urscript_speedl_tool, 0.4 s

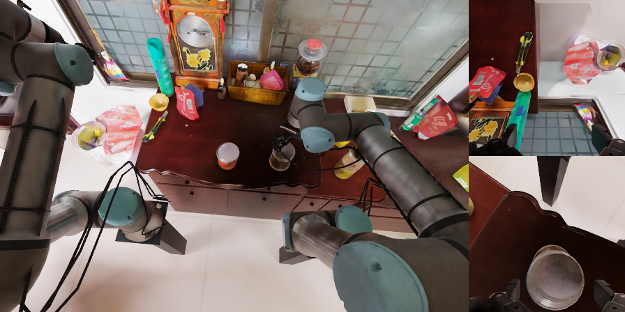R 217 805 459, 0 100 0, -88 0 -48, 87. L -447 530 588, 4 87 48, -100 0 8, 87. Camera 957, 2 89 46, 100 -2 0

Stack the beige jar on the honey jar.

speedl(in_tool([0.032, 0.002, 0.046, 0.00, 0.00, 0.00]), a=5) # right
rq_move(0) # right
speedl(in_tool([0.000, 0.000, 0.000, 0.00, 0.00, 0.00]), a=5) # left
rq_move(0) # left
